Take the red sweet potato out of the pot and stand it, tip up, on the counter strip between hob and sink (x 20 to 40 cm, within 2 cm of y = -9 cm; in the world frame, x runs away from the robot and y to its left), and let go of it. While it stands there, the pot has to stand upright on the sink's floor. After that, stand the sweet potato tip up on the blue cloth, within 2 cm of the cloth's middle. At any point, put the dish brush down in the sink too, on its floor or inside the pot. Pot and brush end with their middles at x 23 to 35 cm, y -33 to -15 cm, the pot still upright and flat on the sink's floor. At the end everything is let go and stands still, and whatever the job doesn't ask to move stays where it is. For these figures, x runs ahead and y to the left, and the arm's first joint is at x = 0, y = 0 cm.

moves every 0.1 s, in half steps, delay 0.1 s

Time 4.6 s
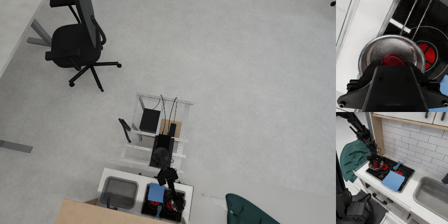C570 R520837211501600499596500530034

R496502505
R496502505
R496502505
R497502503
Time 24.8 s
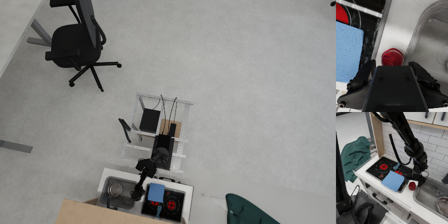C570 R455835226499600500599501511048

R501516503
R503518503
R503518503
R503514503
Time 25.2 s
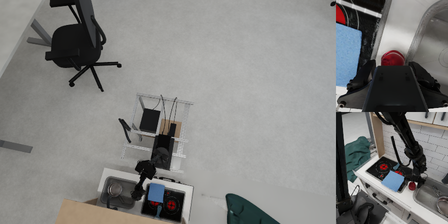C570 R455838226499600499599501511048

R501508503503502499460
R500502500500500500460
R500502500500500500465
R500502500500500500465
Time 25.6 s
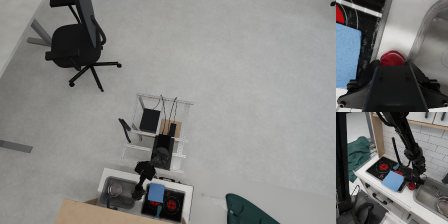C570 R455840227499600500599501511036

R502502501502500501465
R501502503
hold
hold
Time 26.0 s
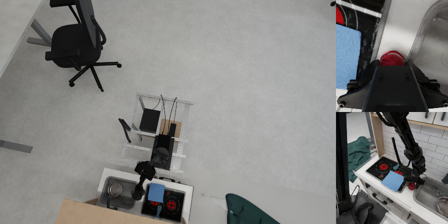C570 R455840227499600500600501510036

hold
R521476502501502498490
R542450503501506498490
R561458500500508500490
R567470490494510504490
R568484494497508501490
